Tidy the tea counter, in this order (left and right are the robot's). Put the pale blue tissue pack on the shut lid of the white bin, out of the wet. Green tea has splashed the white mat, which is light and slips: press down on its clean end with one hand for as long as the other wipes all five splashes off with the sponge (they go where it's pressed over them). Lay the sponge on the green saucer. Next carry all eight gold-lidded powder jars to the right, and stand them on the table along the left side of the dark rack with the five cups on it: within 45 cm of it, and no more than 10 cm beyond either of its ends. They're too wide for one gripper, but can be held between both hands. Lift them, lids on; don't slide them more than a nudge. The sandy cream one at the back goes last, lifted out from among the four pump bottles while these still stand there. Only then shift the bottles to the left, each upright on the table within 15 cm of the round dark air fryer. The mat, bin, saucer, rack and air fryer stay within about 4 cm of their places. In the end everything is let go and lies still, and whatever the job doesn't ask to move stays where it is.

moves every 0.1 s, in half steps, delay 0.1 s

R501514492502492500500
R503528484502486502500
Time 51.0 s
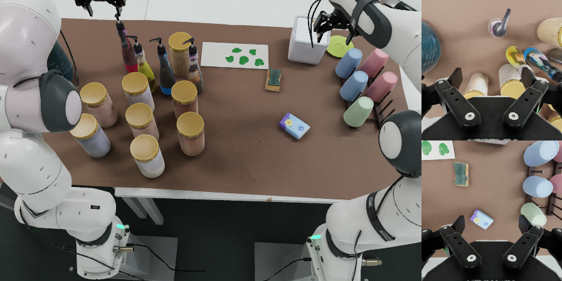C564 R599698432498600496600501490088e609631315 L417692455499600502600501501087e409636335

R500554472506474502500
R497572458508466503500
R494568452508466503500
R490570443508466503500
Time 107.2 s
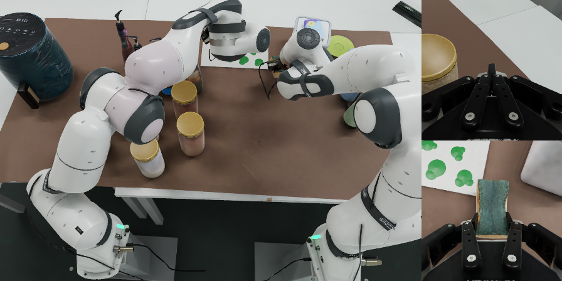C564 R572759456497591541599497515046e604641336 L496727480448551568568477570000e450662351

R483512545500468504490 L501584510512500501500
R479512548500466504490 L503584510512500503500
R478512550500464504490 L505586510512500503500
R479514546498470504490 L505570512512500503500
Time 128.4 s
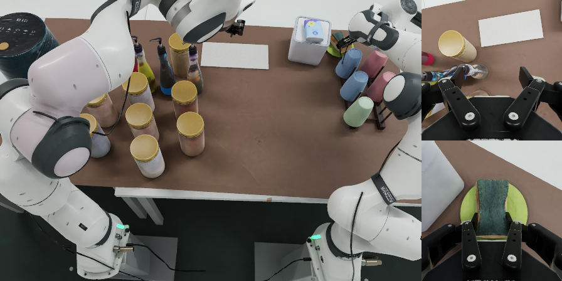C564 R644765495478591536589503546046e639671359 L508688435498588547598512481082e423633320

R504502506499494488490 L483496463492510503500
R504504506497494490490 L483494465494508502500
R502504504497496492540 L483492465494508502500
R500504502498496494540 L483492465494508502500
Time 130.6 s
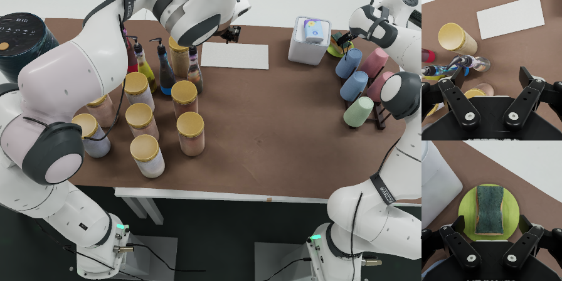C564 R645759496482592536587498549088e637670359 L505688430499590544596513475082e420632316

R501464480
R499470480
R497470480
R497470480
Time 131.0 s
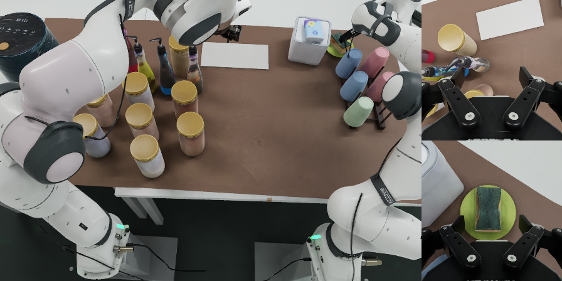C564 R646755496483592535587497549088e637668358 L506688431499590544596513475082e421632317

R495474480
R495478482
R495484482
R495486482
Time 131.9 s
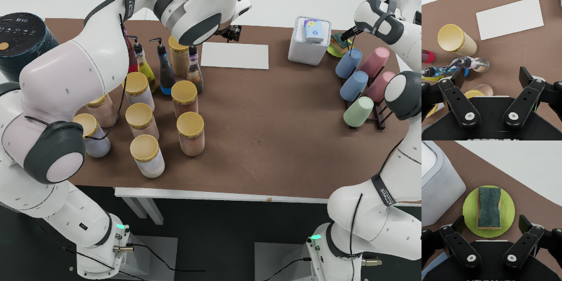C564 R646752494482592535587498549088e637666357 L506688431499590544596513475082e421632317

R494500494
R496502498
R498502504
R500500506
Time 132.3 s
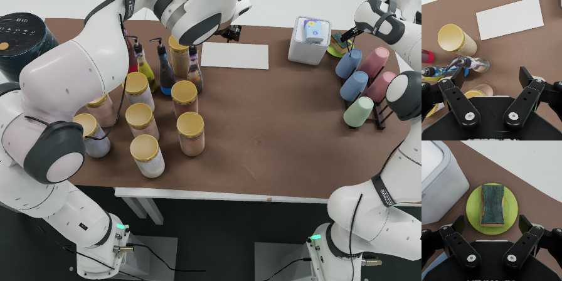C564 R645752493482592534587499549088e637665356 L506688431499590544596513475082e421632317

R502500506
R502500506
R502500506
R502500506
R502500506
R502500506
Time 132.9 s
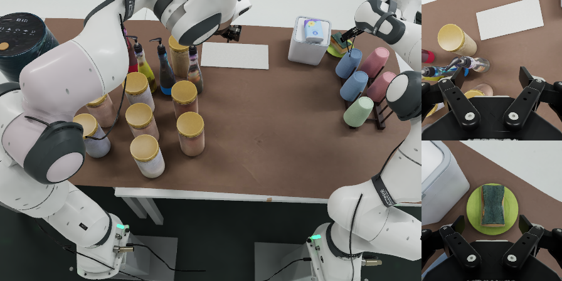C564 R645751493481592535587499549088e637665356 L506688431499590544596513476082e421632317

R502502506
R500502504
R500502504
R497480508500500500495 L499498492500504498500
R493460513500498500495 L499496484500506498500
R483434515500498500495 L496494476500510498500
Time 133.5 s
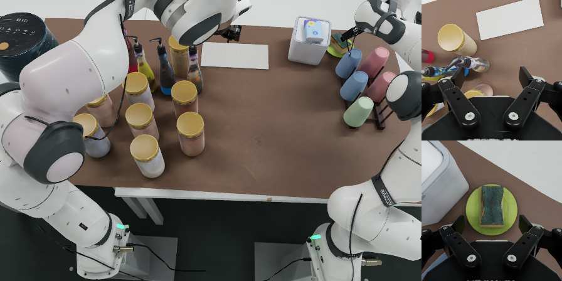C564 R646751493482592535588499548085e637664356 L506688430499590544596513476082e421632317

R469416512 L494494470500514496500
R459404509496496500500 L489494465500518496500
R466428503 L486496469500516498500
R458434497496496500500 L480498471500518498500
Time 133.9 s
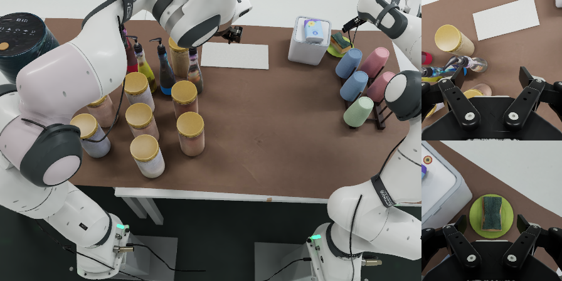C564 R643740496481591536586498551083e635663355 L507687428502590544595512472082e420632315

R449440494496496500500 L476498474500522496500
R437434491494496500500 L474500474500524496500
R447446490494496500500 L472500478500520496500
R439448485494496500500 L468500480500520496500
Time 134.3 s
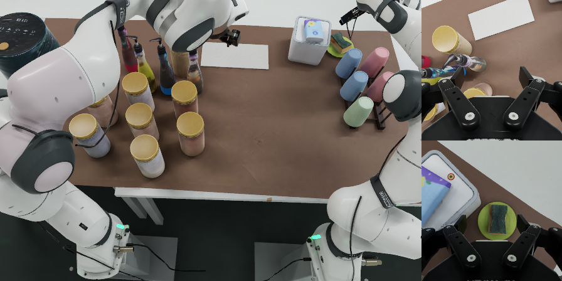C564 R636730497480591536584497554083e633661355 L506687426506590544593511465082e417631312

R432452479494494500500 L466500480500522496500
R422454474494494500500 L465502483500524496500
R436464475494496500500 L469502484500520496500
R431470467494494498500 L467502484500522496500
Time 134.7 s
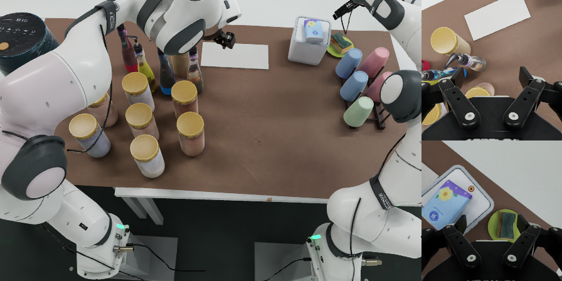C564 R626723496478591535581498558083e630658353 L503687424511590543590509458082e414630308

R425476461494494498500 L469502484500522496500
R414478454492492499500 L467502484502524494500
R431484457492494499500 L469500484502520496500
R430486455494494498500 L469500484502522496500
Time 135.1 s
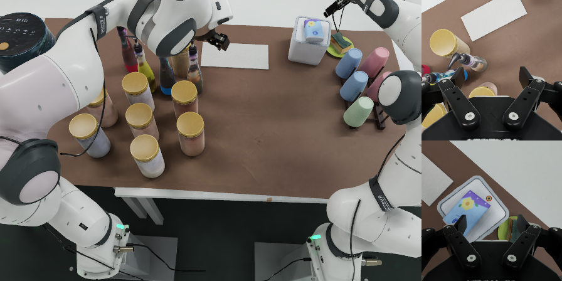C564 R615719494476591534578498563083e626655352 L500687424516589542587508451082e411630306

R426490453494494498500 L469500484500524494500
R418492450494492496500 L469502484500526494500
R432494455494494496500 L471502486502520494500
R430496455496492496500 L473502486502520494500
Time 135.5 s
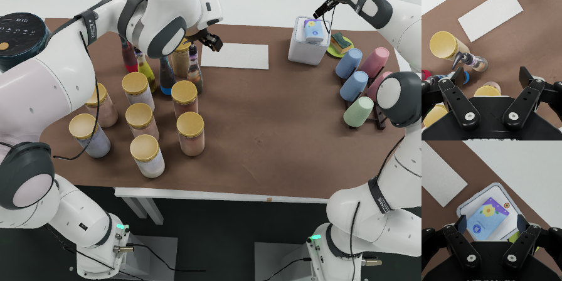C564 R604717490474591531574498567083e623652349 L497687424520589540582507444082e409630304

R428498453496492496500 L473502484502522494500
R420500452496492498500 L471502484502526494500
R435500459498494498500 L475502486502522494500
R433500459498494496500 L473502486502522494500
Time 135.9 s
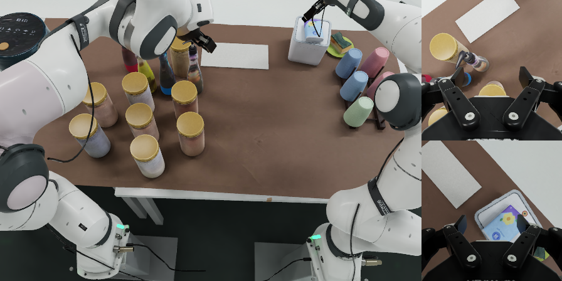C564 R592717485472592528570499572083e620650347 L494688424525589539578506437082e406630302

R431500457498492496500 L473502486502524494500
R420500456498490496500 L471502486501526492500
R435500463500494496500 L475502486501522492500
R435500461500492496500 L475502486501520492500
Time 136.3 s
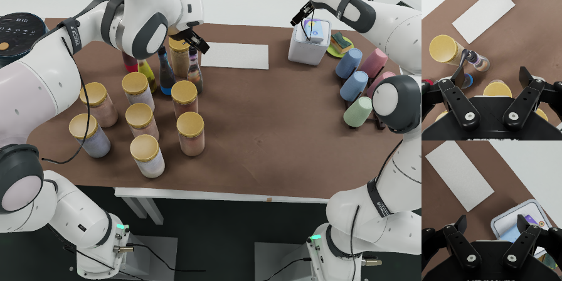C564 R581717481471592526565499576083e618648345 L490688424529589536572505431082e404630301

R433500459500492496500 L477504484501522492500
R422500454500490496500 L475506484501524492500
R439500460500494496500 L477504486504522494500
R437500459500492496500 L477506484504522494500
